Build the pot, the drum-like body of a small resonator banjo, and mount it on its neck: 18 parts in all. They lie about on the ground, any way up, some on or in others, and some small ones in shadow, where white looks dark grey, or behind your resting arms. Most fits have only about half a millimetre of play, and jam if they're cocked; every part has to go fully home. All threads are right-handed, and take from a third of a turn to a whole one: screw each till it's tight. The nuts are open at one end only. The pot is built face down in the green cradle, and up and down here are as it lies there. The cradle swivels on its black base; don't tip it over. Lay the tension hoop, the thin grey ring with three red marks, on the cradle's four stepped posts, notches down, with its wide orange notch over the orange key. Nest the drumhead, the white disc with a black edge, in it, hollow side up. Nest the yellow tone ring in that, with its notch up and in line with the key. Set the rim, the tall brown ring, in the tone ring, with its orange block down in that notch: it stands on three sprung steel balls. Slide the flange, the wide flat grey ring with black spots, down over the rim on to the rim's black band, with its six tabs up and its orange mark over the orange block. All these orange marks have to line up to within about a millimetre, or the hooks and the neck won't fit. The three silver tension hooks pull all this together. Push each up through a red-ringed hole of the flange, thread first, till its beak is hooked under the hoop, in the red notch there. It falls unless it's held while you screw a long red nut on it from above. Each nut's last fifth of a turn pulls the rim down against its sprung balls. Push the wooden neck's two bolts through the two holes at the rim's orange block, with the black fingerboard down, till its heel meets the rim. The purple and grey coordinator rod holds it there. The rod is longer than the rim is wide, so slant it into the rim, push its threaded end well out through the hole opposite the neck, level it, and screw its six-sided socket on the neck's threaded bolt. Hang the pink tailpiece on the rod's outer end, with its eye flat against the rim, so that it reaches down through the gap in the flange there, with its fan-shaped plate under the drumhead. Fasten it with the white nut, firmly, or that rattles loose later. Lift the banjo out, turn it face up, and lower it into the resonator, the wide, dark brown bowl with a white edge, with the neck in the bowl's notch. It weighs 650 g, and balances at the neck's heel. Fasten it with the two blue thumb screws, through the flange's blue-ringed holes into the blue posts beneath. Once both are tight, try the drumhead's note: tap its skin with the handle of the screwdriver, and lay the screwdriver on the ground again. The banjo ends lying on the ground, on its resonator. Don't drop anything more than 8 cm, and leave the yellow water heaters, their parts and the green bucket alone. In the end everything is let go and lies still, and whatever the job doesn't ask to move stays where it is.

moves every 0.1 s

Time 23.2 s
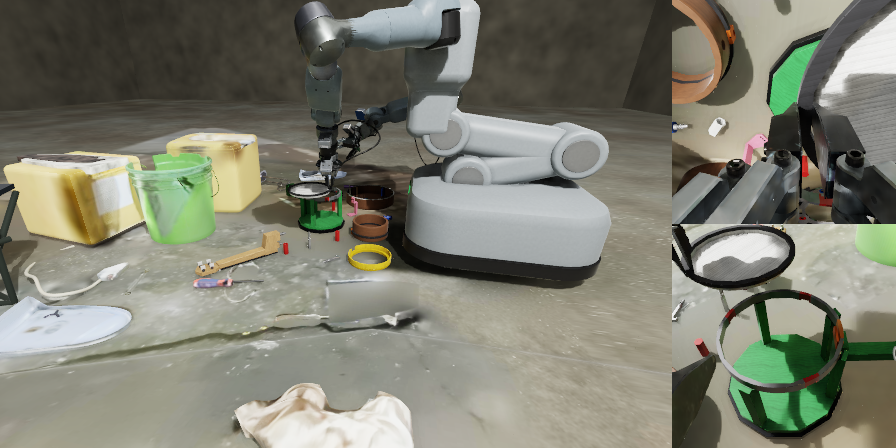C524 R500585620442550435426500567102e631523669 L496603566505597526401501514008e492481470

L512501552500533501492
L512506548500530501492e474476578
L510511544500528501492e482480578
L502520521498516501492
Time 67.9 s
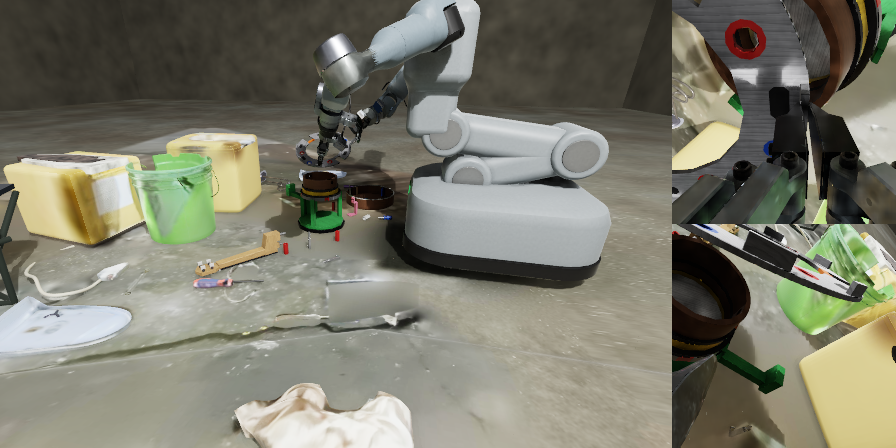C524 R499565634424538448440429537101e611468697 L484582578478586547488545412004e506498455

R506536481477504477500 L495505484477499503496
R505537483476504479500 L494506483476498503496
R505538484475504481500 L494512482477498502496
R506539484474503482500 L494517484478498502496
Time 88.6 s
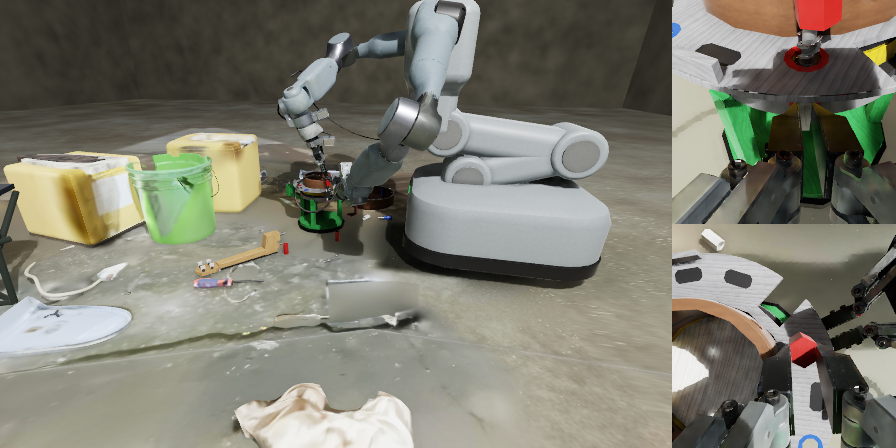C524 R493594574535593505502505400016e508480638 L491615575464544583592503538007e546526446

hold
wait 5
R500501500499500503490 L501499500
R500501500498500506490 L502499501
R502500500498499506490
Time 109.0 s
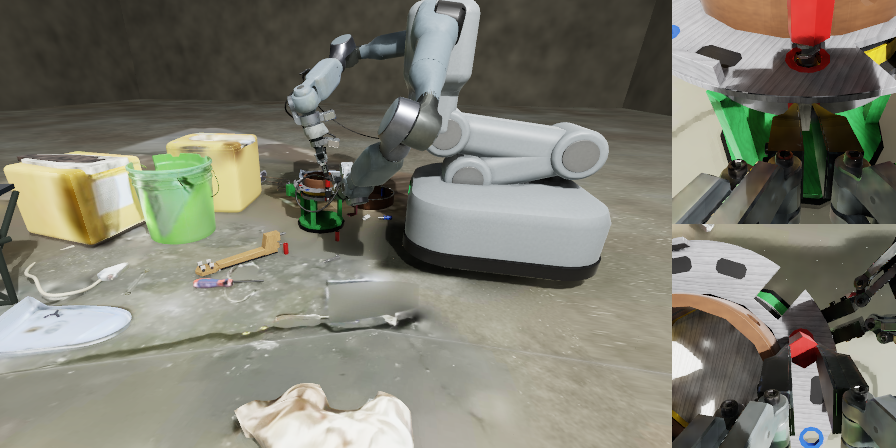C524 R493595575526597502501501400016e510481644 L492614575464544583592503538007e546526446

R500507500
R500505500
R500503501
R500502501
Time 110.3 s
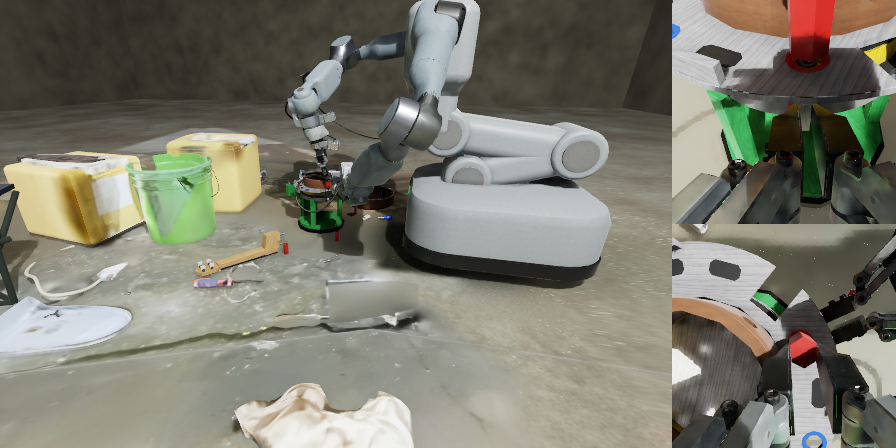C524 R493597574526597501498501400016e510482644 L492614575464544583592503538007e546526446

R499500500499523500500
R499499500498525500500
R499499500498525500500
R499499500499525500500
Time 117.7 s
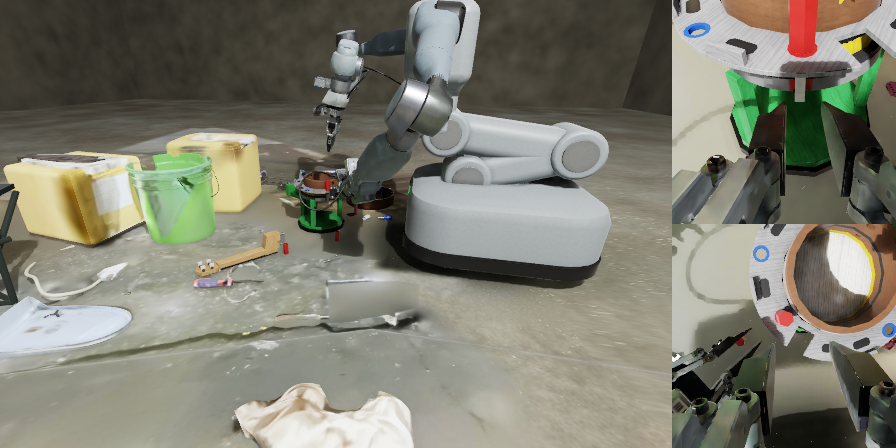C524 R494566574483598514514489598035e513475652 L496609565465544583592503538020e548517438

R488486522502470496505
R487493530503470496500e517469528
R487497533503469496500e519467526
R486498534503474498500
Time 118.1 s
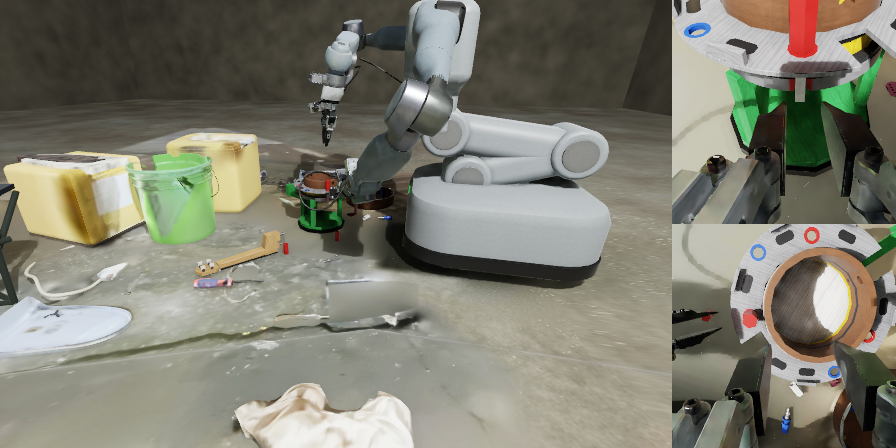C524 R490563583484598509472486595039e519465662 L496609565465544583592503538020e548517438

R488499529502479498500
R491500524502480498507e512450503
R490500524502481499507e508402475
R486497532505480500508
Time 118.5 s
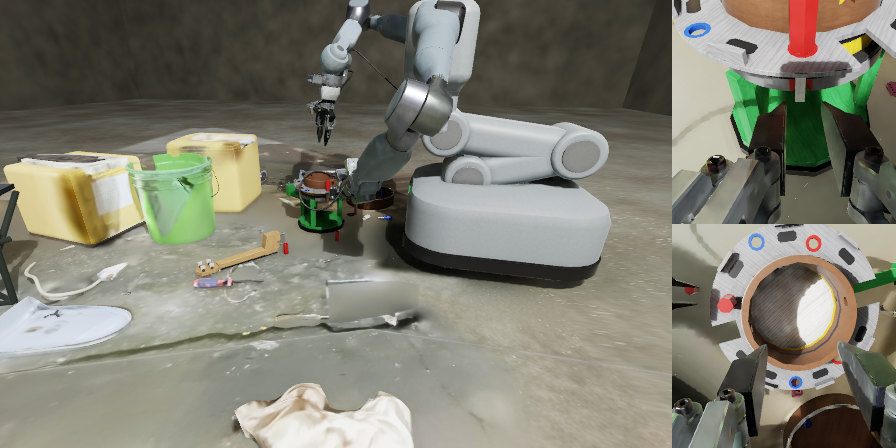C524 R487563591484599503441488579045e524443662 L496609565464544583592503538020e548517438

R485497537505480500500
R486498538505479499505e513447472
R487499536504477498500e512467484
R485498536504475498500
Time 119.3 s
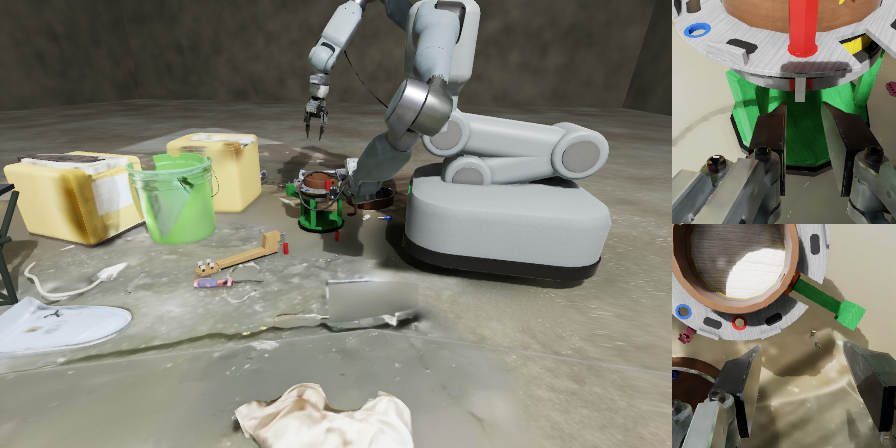C524 R476563615487599499402487513051e532420653 L496609565464544583592503538020e548517438

R484498541503470500500
R485499538502470500506
R484499538502470501506
R484500538501470501506e505509518
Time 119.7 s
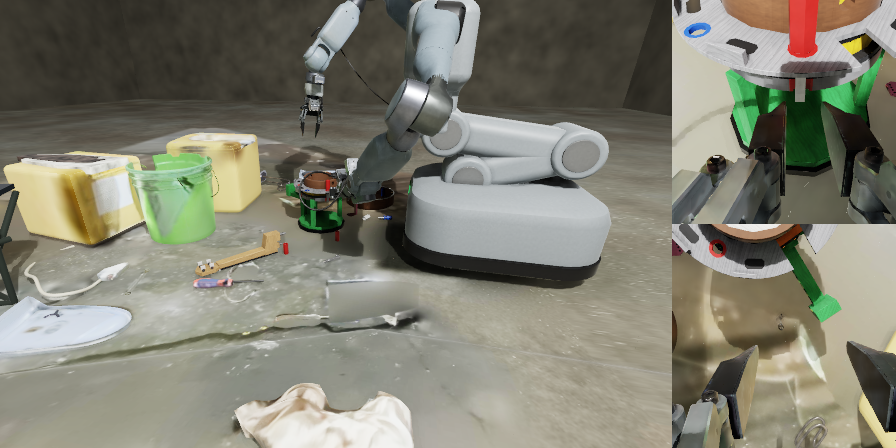C524 R471563627487599496405487473055e533419654 L496609565464544583592503538020e548517438

R485500538501470500500e505513521
R485502536501470500500
R484502535501470501500
R486506532501470501500
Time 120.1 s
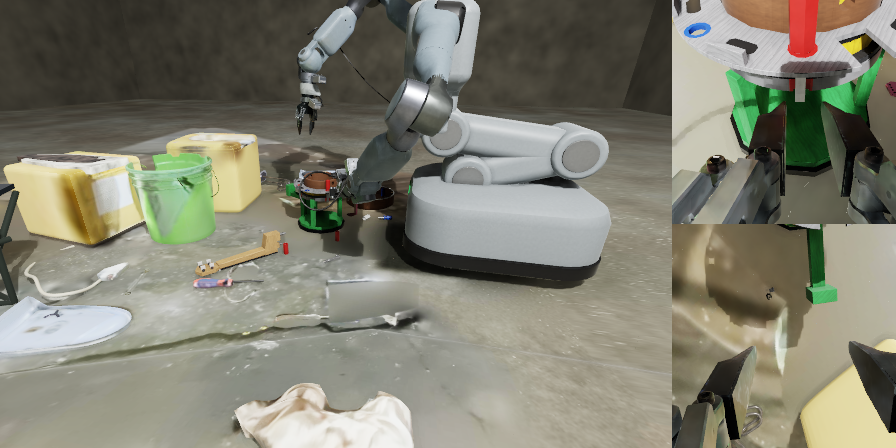C524 R465563641490599492427487433058e534423660 L496609565464544583592503538020e548517438

R488510529501470501500
R492519519501469502500e499528520
R495526513500470503500e499532522
R499533501498470502500
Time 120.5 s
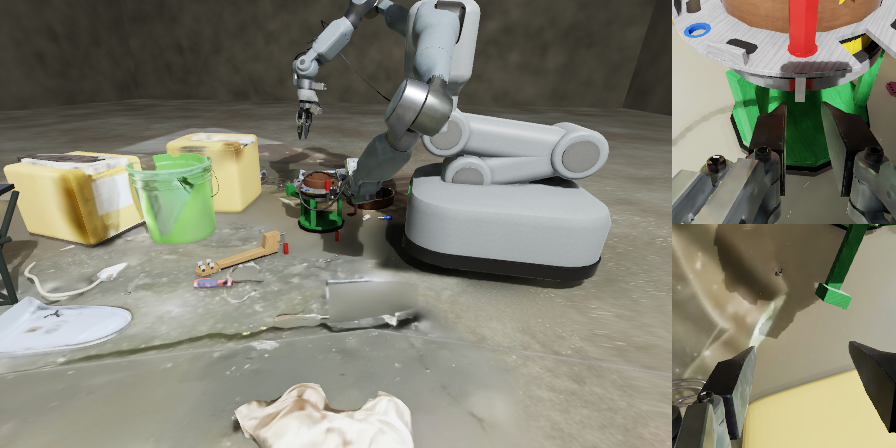C524 R461571650491599489471487405058e533434667 L496609565464544583592503538020e548517438

R500536500499469502500
R501538499499469502500
R502538499499470502500
R502538499499470503500e482523491
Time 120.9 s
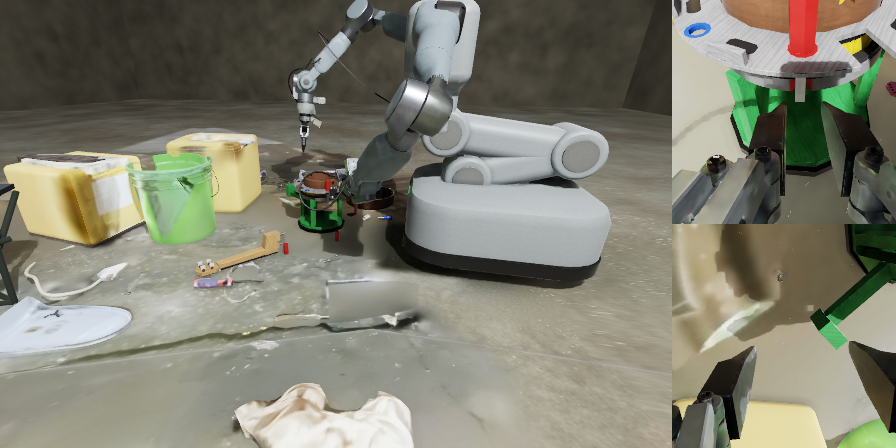C524 R461586649492598485517486403058e529446669 L496609565464544583592503538020e548517438

R501538500499470503500e479521485
R503538503501469503500
R502539504500469504500
R503539502499469505500
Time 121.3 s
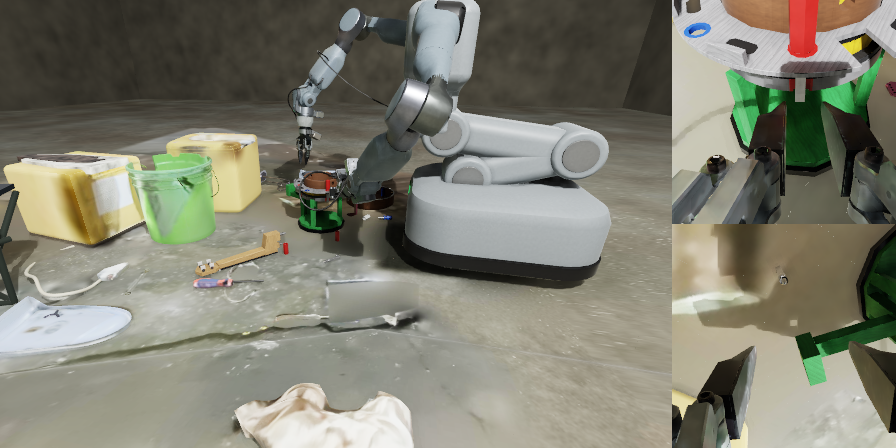C524 R461600649494598480560488421058e522455663 L496609565464544583592503538020e548517438

R503539504500469505500
R503539503500469505500
R502539502500469505500
R502539504500470505500
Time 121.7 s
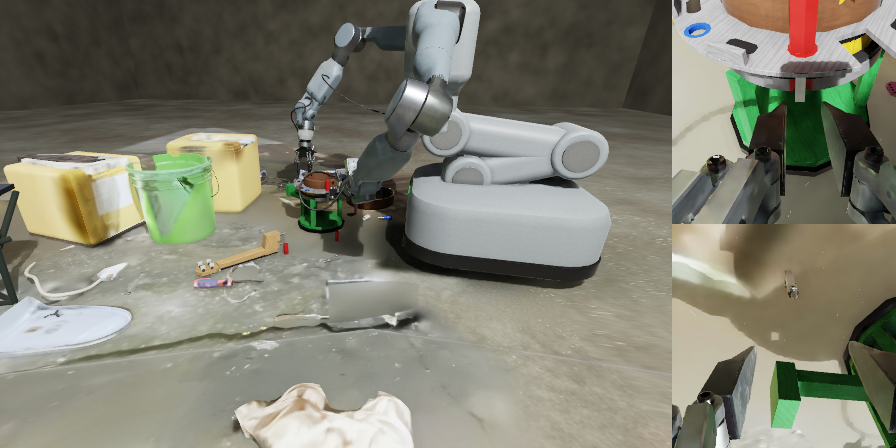C524 R461615648495597476590494456058e517468659 L496609565464544583592503538020e548517438

R502539504500470505500
R502536504500473505500
R502532504500476504500e500538494
R500518505500486502500e502523498
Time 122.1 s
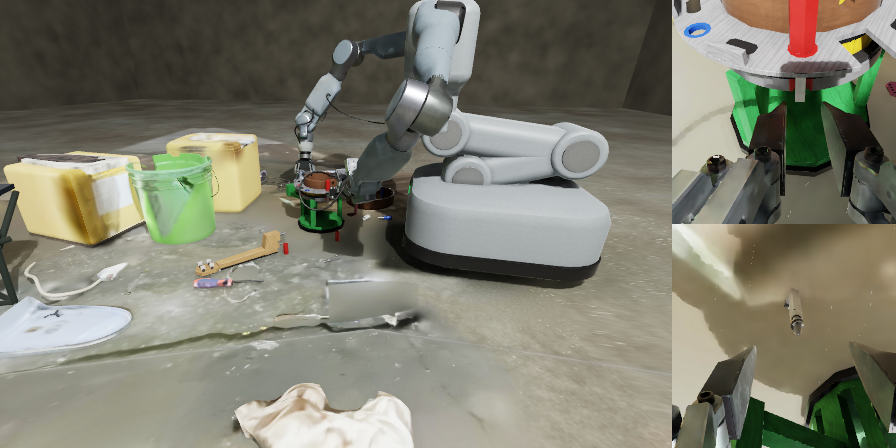C524 R462627649498597474600499490058e515481655 L496609565464544583592503538020e548517438

R498506502500497501500
R498500502
hold
hold
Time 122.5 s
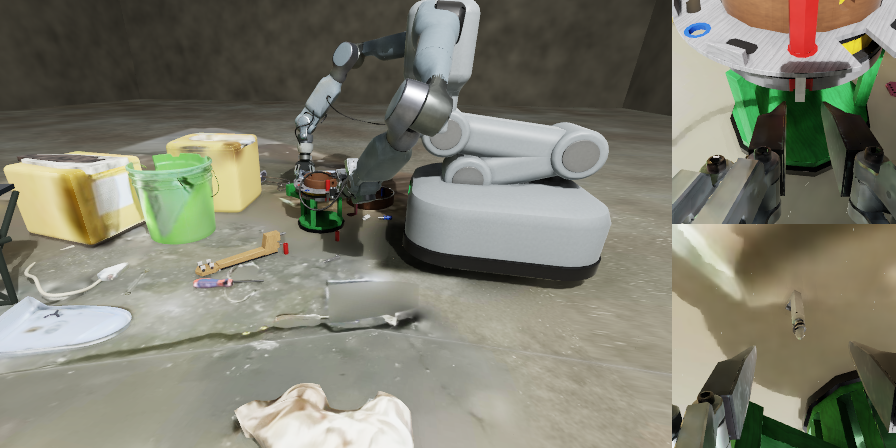C524 R461628649498596474600500493058e516483655 L496609565464544583592503538020e548517438

hold
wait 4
R499511498500499500474
R499523495500498500474
R502526492499499499481
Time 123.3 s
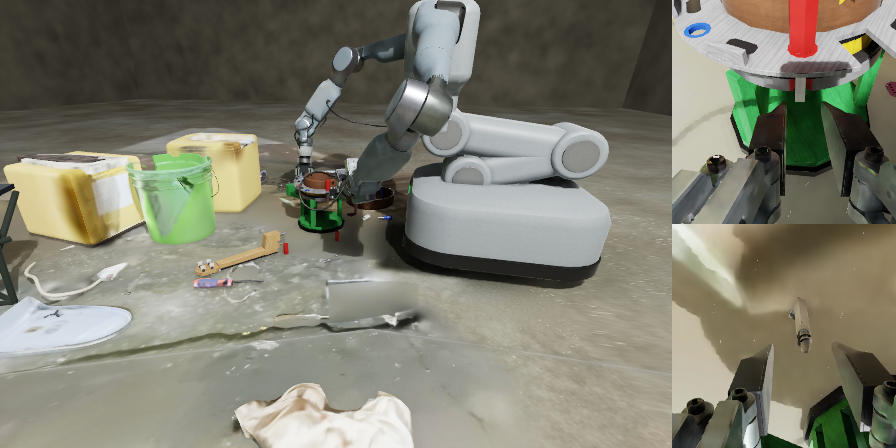C524 R461633648498597474600500494035e516488653 L496609565464544583592503538020e548517438

R502523492499500499495
R499512496
R499510496
R499510497
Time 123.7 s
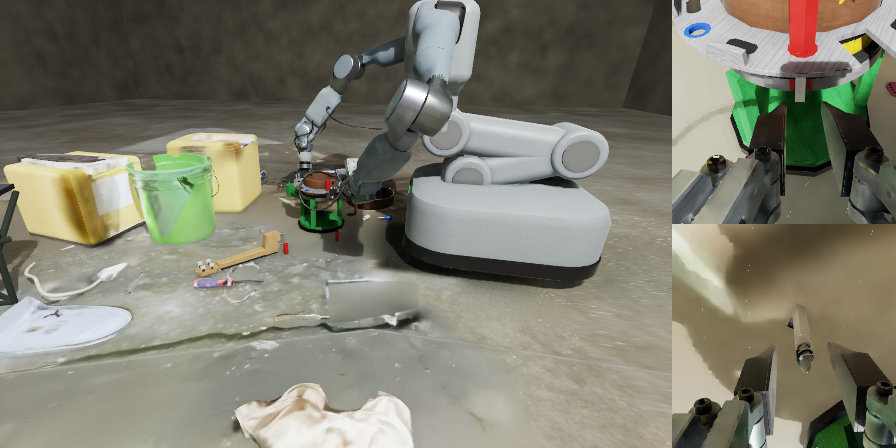C524 R461639647499597474600500494032e516495651 L496609565464544583592503538020e548517438

R500508496
R500504497500500500468e504505504
R499500498500500501468e503501505
R500500498499501500478
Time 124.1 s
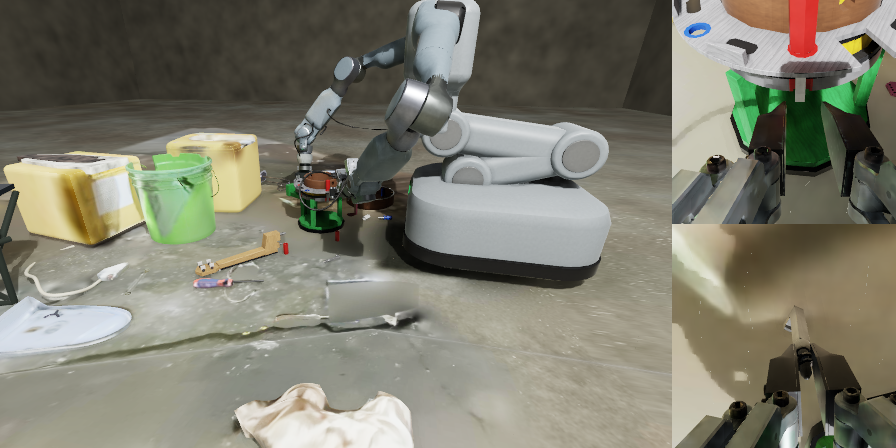C524 R461640646498597475600501494010e517497651 L496609565464544583592503538020e548517438

R502500500499500500491
R501500500500500500491
R501500500500500500491
R500496501
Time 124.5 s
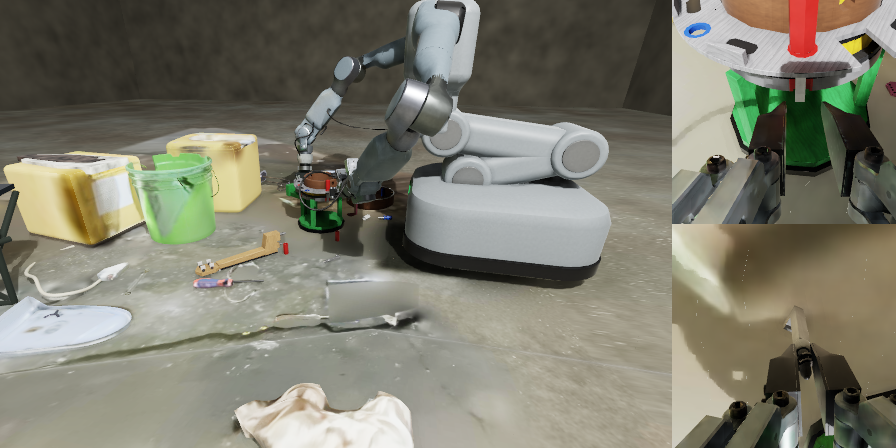C524 R461640646498597474600500494010e517496652 L496609565464544583592503538020e548517438

R500491501
R500487501
R501486502
R501492501
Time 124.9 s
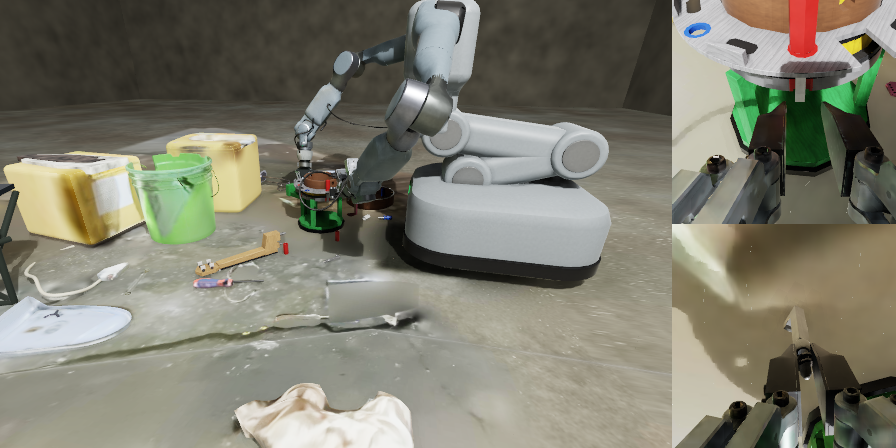C524 R461636646498597474600500494010e517491653 L496609565464544583592503538020e548517438

R501497501
hold
hold
R500500502
R500500502
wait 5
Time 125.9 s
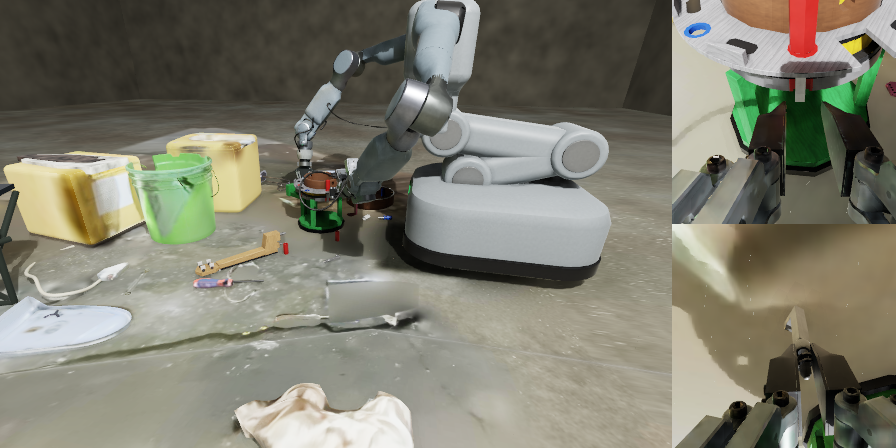C524 R461635646498597474600500494010e517490654 L496609565464544583592503538020e548517438

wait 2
R501499500499509500491
R501498501499518500491
R501495499499526501491
R500494496499529501491
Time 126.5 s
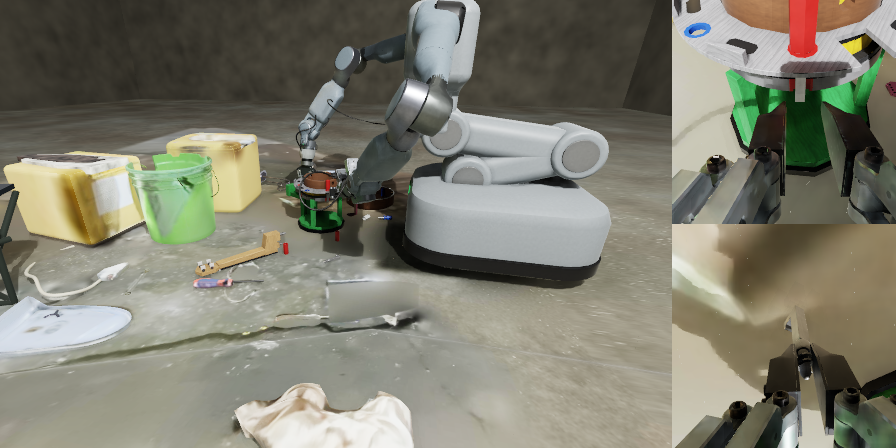C524 R461635648490597476594501466010e519487658 L496609565464544583592503538020e548517438

R502495494498530501491
R502496494498530501491
R503507493498521500491
R502516492498511500491
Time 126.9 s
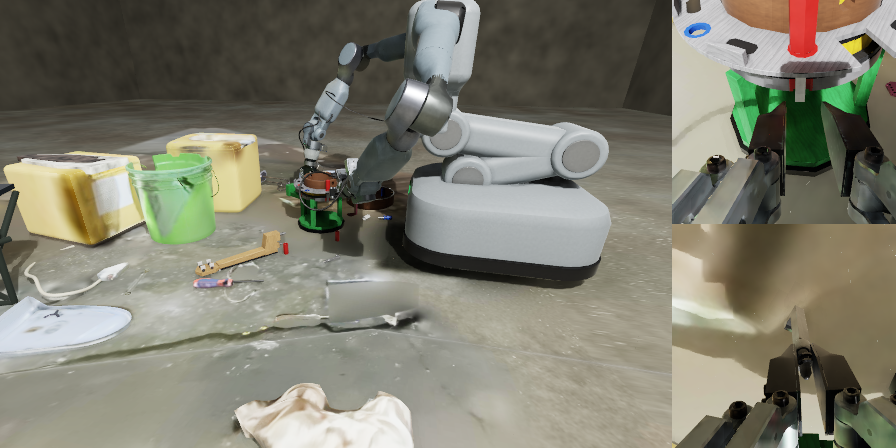C524 R461634648482596480577502437010e522484664 L496609565464544583592503538020e548517438

R502518495499505500491
R501515498
R498507498
R498502497
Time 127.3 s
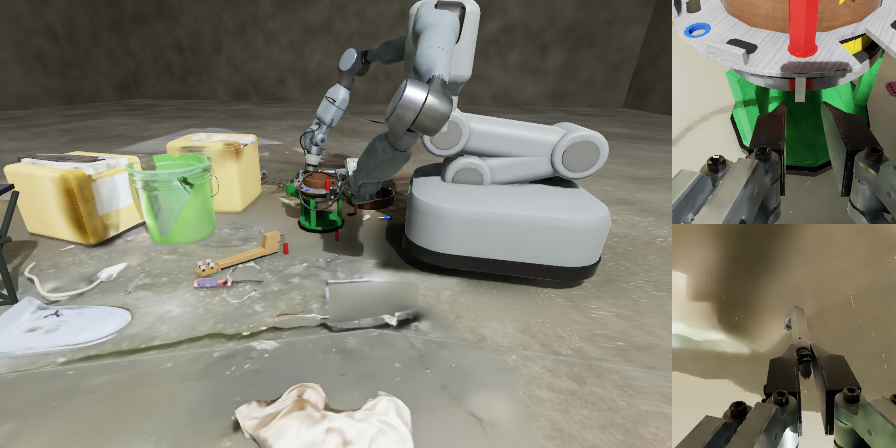C524 R462640647481596480575501433010e522489663 L496609565464544583592503538020e548517438

R498499497
R498500497
R498500497
R499500497
R499500497
R499500497
R499500497
R499500498
R500500498
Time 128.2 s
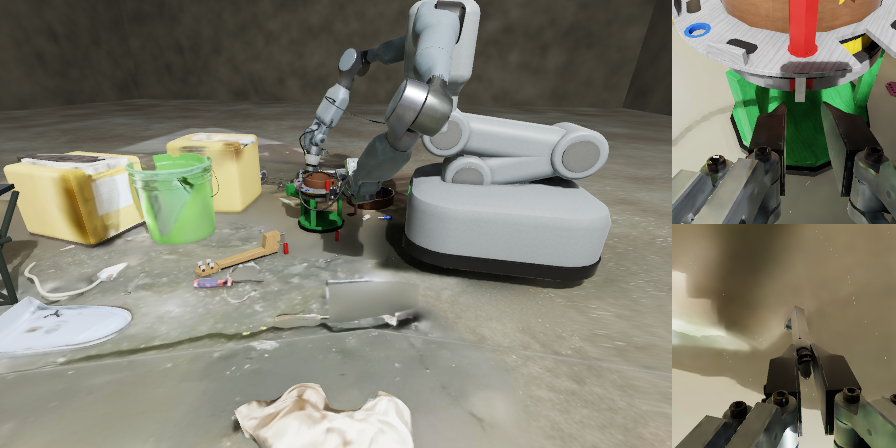C524 R462640647481596480575501433010e522490663 L496609565464544583592503538020e548517438

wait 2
R500500499500500500523
R500500499500500500523
R499500499500500500520
R499500499500500500506
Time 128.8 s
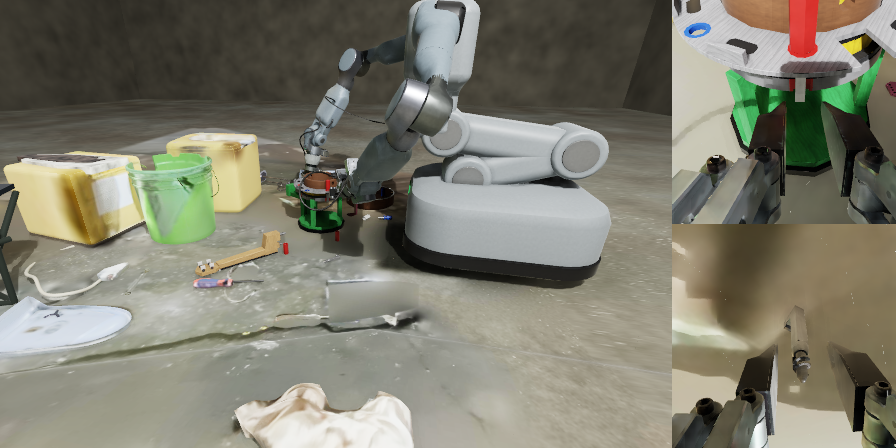C524 R462640646481596480575501433031e522490663 L496609565464544583592503538020e548517438

hold
R500500500
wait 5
R503487503
R505475505
R507474508495510499500
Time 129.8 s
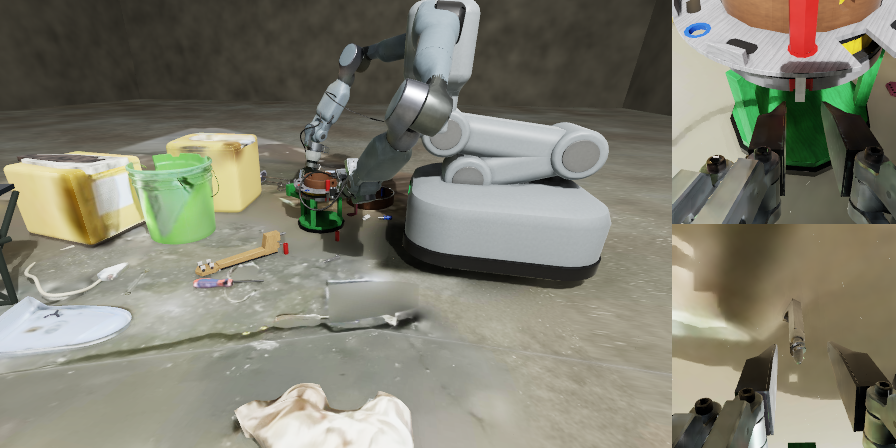C524 R463635647480596479573500431032e524485666 L496609565464544583592503538020e548517438

R511481506489519498500
R515493505485524498510
R513499503484526498510
R513504501483526497509
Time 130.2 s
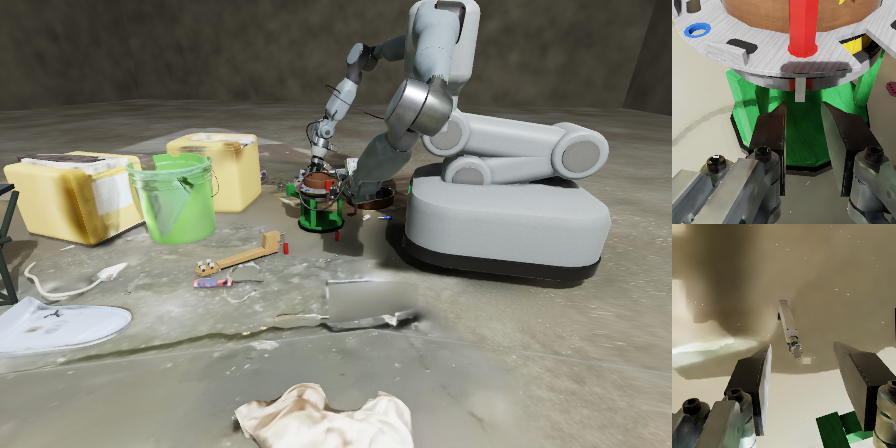C524 R466631649475592469549485414039e532484675 L496609565464544583592503538020e548517438

R514504501483526497500
R513504504484527495500
R513504504484527494500
R512504502484526493509e527517513
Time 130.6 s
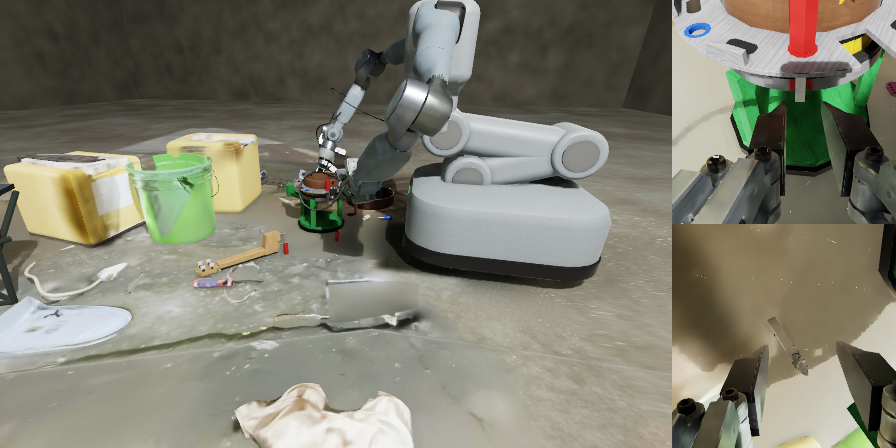C524 R472632650466584458508458410044e543491682 L496609565464544583592503538020e548517438

R513505504484526491509e526516512
R511504504484526491510
R511504504485526491506
R513504504485526490500
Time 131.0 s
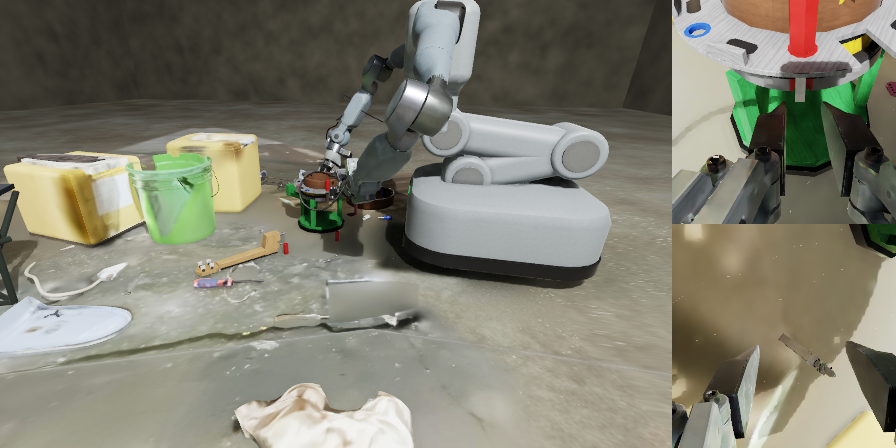C524 R476634651460579453468440426054e551496686 L496609565464544583592503538020e548517438

R514505503484525490500
R513504502483524490500
R513505505483524489500
R513505506483524488505
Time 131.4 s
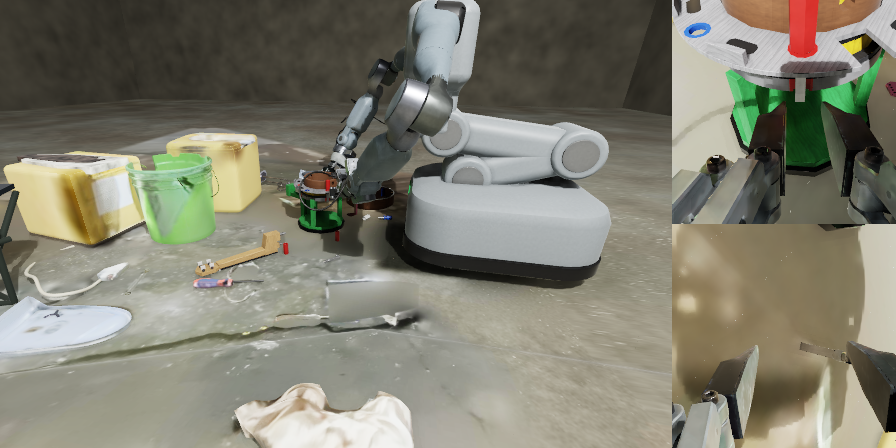C524 R480635652454573450437433460056e558500687 L496609565464544583592503538020e548517438

R513505505483523488505
R512505504483523489500e519513502
R510505504483523490500e519513501
R505506502482524490500
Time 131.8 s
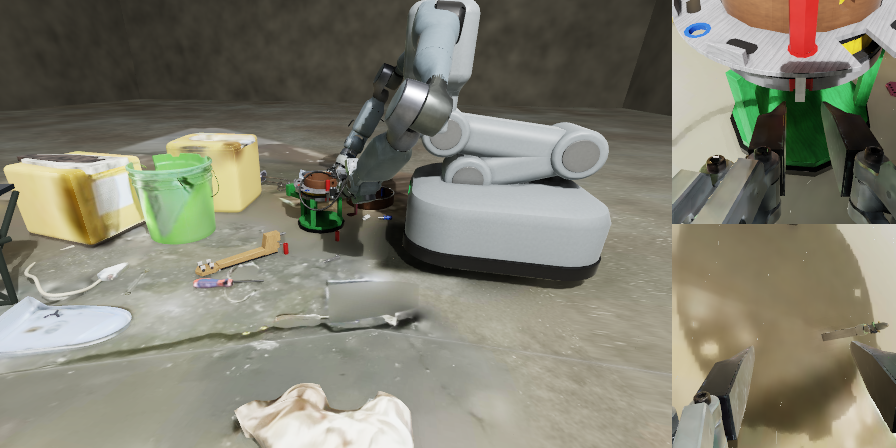C524 R483636653448568448420440502060e564505688 L496609565464544583592503538020e548517438

R500506500481523490500
R495506498481523491500
R492507497481523492500
R491508496481522493500e512524491
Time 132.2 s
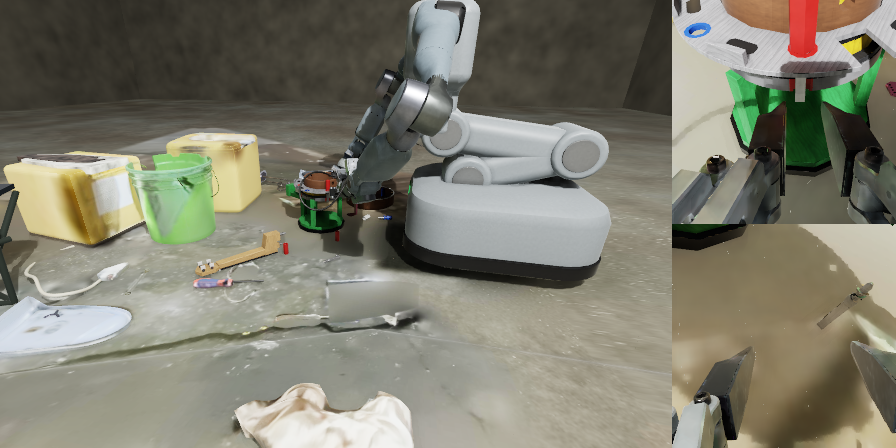C524 R480638652438561450421457544060e567511685 L496609565464544583592503538020e548517438

R491508496481522494500e516525490
R490506498480525496500
R491507497480525497500
R492508495481524498500
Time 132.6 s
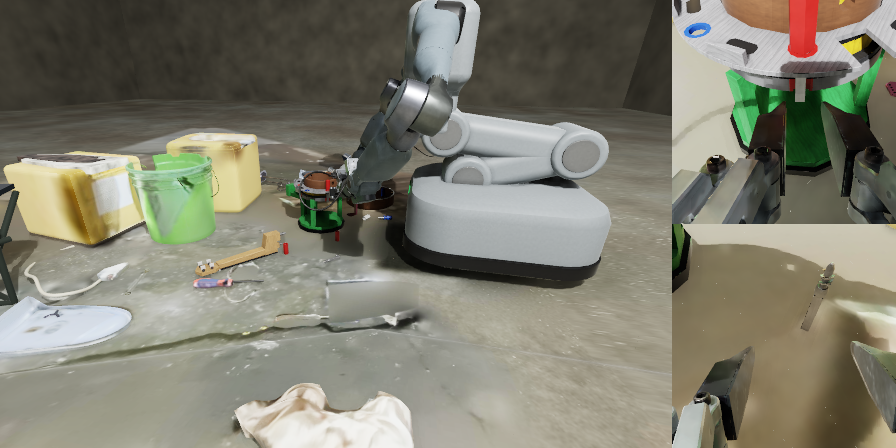C524 R475640651425551458442479579060e572521681 L496609565464544583592503538020e548517438

R491508495481524499500
R492507495483522500500e519526483
R494506495485519499500e521524484
R497503499491511499500
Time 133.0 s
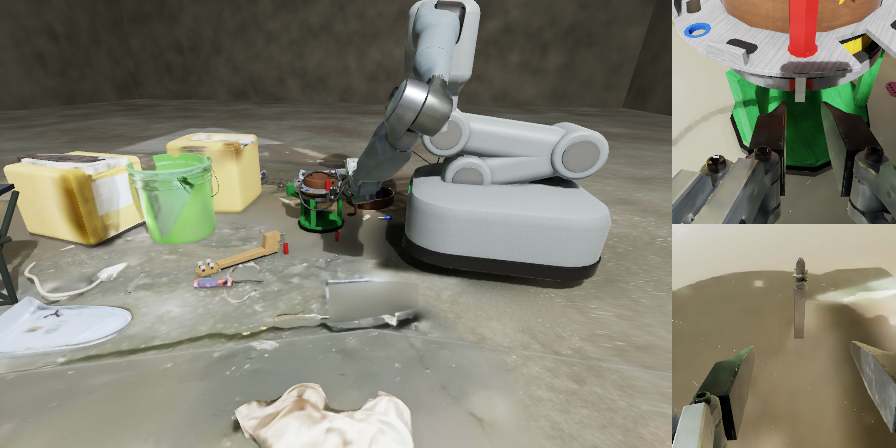C524 R472643650415544471467499594060e578529675 L496609565464544583592503538020e548517438

R498500499497503500500
hold
hold
hold
hold
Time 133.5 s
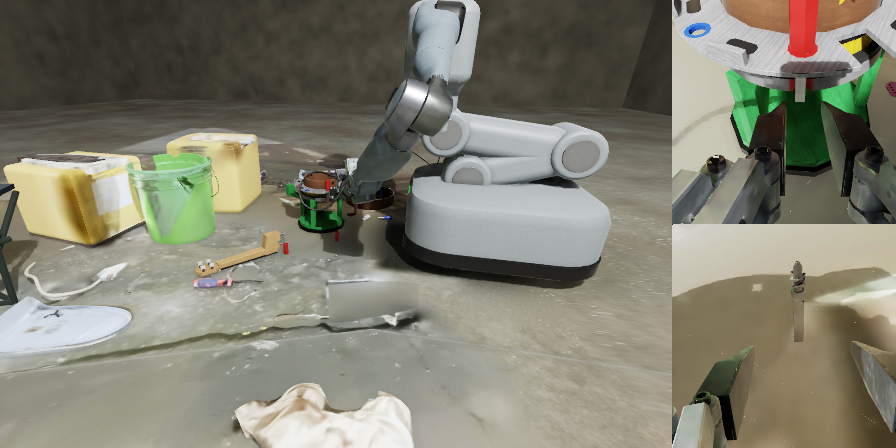C524 R471642650415544471468500595060e578530674 L496609565464544583592503538020e548517438

R491506496500500500470
R481511493500501500470
R478510493500501500478
R480508498501501501494
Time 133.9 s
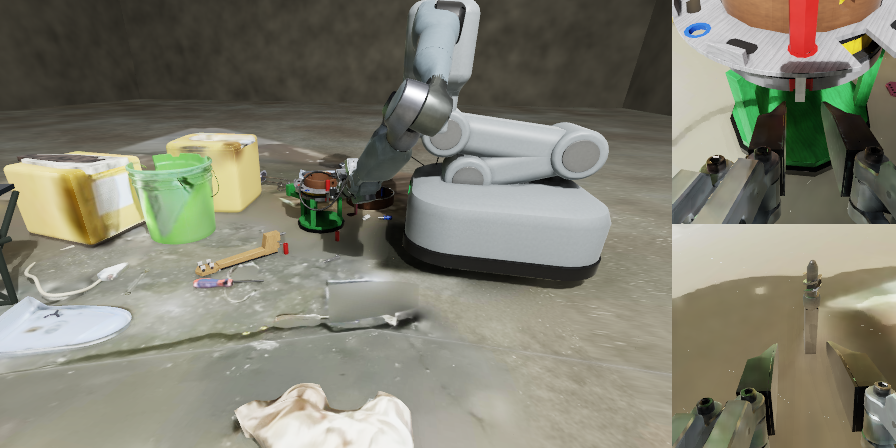C524 R465646646415544472469501595031e574534669 L496609565464544583592503538020e548517438

R484507501e495513483
R486506499e497512484
R493504502500501500470
R499502503500500499470
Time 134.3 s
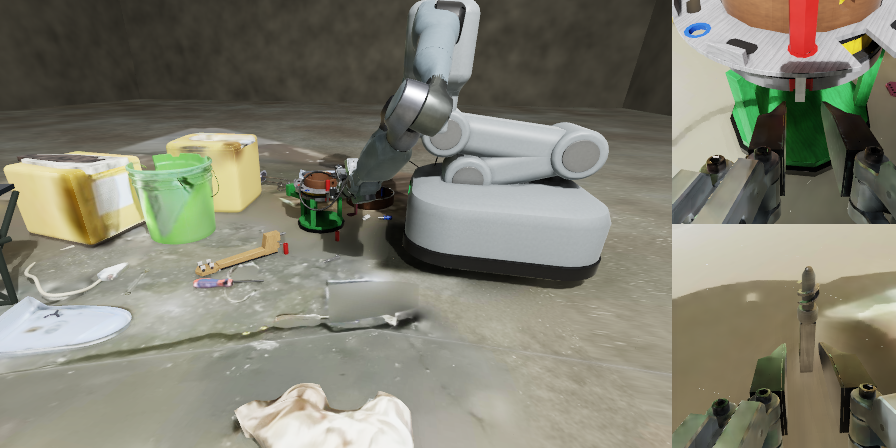C524 R461648646414543472469500595014e572538664 L496609565464544583592503538020e548517438

R501501502500500499479
R500500501500500500494
R500500501500500500494
R500500501500500500494
R500494501
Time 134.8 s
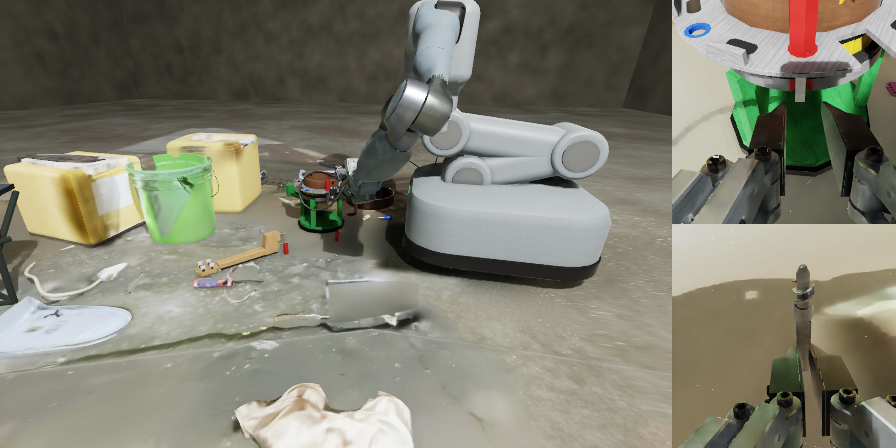C524 R461648646414544472469501595007e572537665 L496609565464544583592503538020e548517438

R500488501
R500482500
R500479498
R499474497
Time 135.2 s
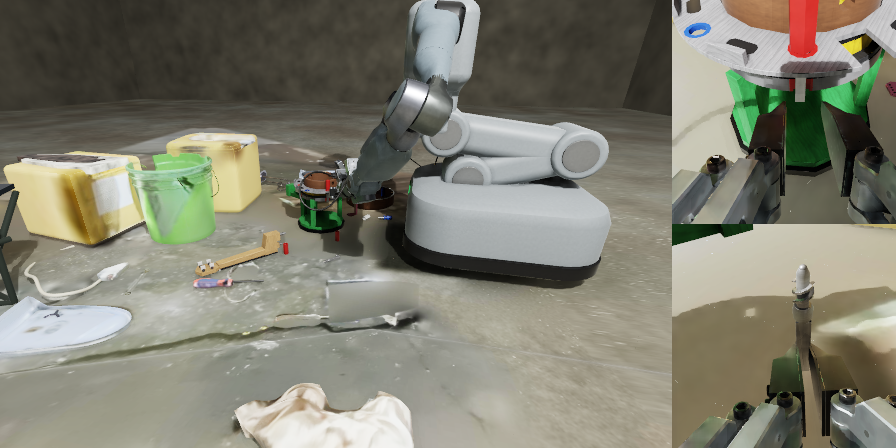C524 R461641647414544473470501595007e576533671 L496609565464544583592503538020e548517438

R499472497e518487517
R499482496e514494509
R499492498
hold
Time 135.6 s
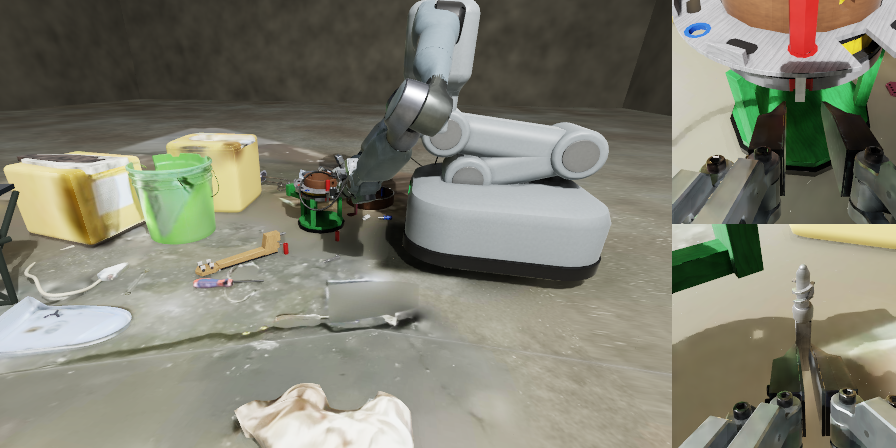C524 R461636646414543472469501595007e579530674 L496609565464544583592503538020e548517438

hold
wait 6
L502510494493506498509
L505521487486511497509
L501526480480514497517
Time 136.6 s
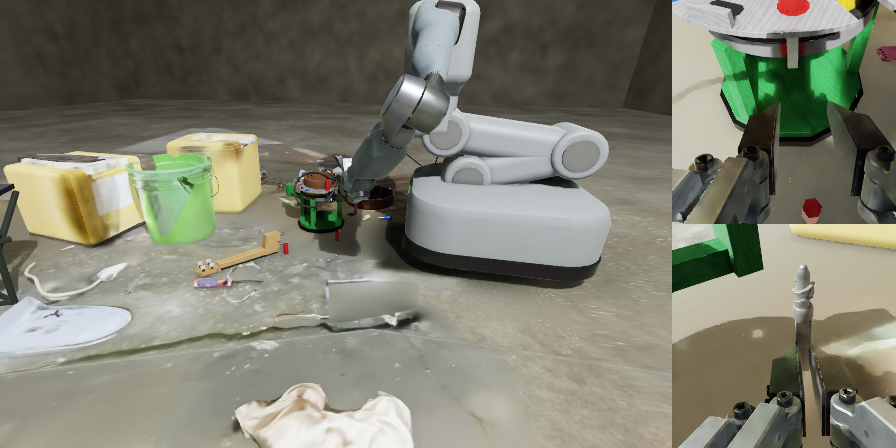C524 R461636646414543472469501595007e579530674 L498615561475556579596504527029e545515438

L505530479478517497513
L503530479478518497520
L503532478477518496514
L501529481480516497516
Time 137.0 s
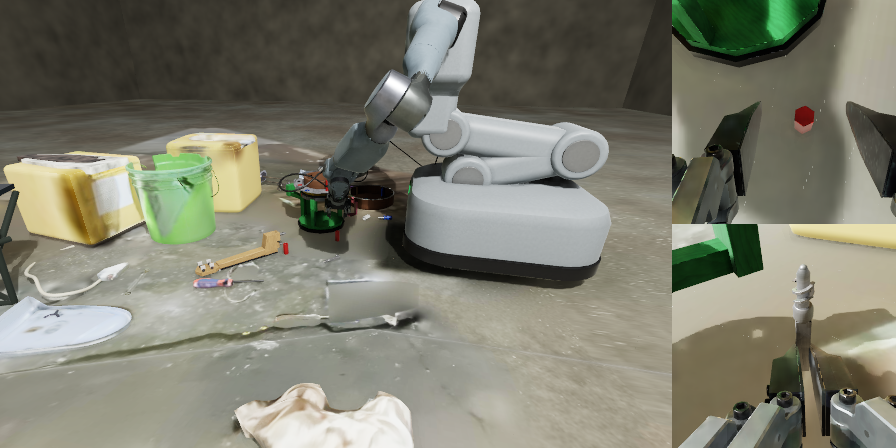C524 R461636646414544472469501595007e579530674 L502628551498580560600502501051e537514441

L500524485483513498510
L500515491490507499506
L499504499497502500500
hold
